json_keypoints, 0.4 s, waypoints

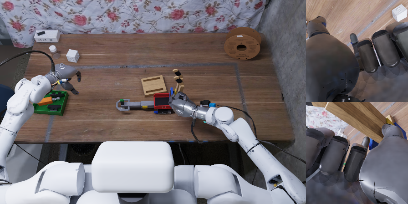R 487 -154 176, 96 8 -25, 7 -100 -6, 31, tips -55 -142 235, -51 -182 235, -23 -145 131, -4 -146 130, 13 -153 123. L 495 326 228, 0 0 -100, 100 2 0, 56, tips -67 140 220, -67 207 219, -29 158 121, -10 158 117, 5 162 110. Camera -166 -42 1252, 50 1 -87, 1 -100 0
{"right": {"points": [371.7, -163.9, 205.9, 485.7, -128.4, 177.3, 489.2, -179.3, 174.1], "thumb": [-54.8, -142.1, 235.1], "index": [-51.4, -181.9, 234.7], "middle": [-23.5, -145.0, 131.4], "ring": [-3.5, -146.0, 130.1], "little": [12.9, -153.0, 123.2]}, "left": {"points": [495.2, 326.3, 347.7, 533.6, 327.1, 227.8, 457.4, 325.6, 227.6], "thumb": [-66.5, 140.2, 219.7], "index": [-66.7, 206.7, 218.7], "middle": [-28.5, 157.9, 121.0], "ring": [-10.3, 158.1, 117.3], "little": [4.6, 162.3, 110.1]}}

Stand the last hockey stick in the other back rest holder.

{"right": {"points": [332.3, -169.0, 224.6, 446.6, -137.4, 192.2, 447.2, -190.9, 186.7], "thumb": [-54.4, -142.8, 235.0], "index": [-51.2, -181.3, 234.5], "little": [12.9, -153.2, 123.1]}, "left": {"points": [495.4, 326.5, 347.6, 534.9, 327.2, 227.6, 456.2, 325.7, 227.5], "index": [-66.5, 206.2, 218.7], "ring": [-10.3, 158.2, 117.2]}}
